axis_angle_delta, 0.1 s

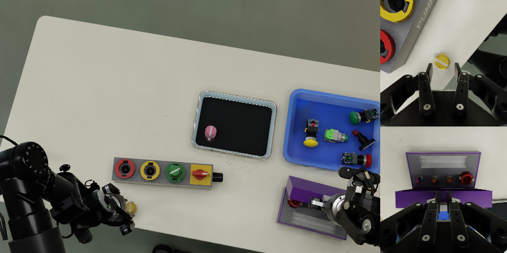R 298 -321 154, 12 0 -99, 8 100 1, 14. L 207 198 58, 10 -16 -98, -80 -59 1, 44. Camera 135 9 1374, 25 4 -97, 18 -98 0

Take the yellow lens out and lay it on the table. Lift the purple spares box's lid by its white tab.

right position: 5.2 -0.5 0.5; rotation: -0.31 -0.95 0.05 0.8; gripper: 1.4
left position: 0.4 3.0 1.7; rotation: -0.67 0.00 0.74 8.3; gripper: 3.8
